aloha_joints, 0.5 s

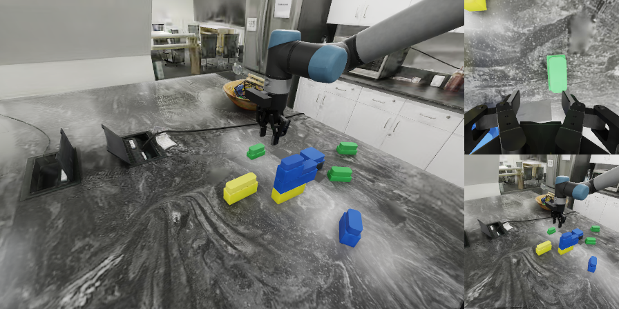R joints -198 -62 95 -123 -90 -81, 638 -64 88, 0 0 -100, 89 -46 0, 54. Camera 431 499 424, 43 -70 -58, -84 -54 4
[-3.452, -1.085, 1.659, -2.148, -1.572, -1.406, 0.64]

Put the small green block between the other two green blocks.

[-3.432, -1.015, 1.556, -2.109, -1.567, -1.462, 0.64]
